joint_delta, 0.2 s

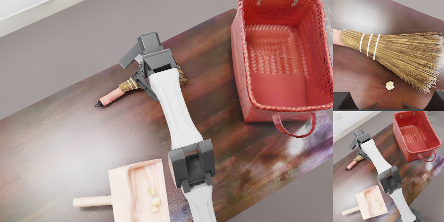R joints -29 146 143 -72 -1 -30, 437 -265 62, 23 -11 -97, 0 -99 11, 40. Camera 162 14 1005, 23 -24 -94, -72 -69 0

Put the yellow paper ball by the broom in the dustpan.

R501500502499501503499
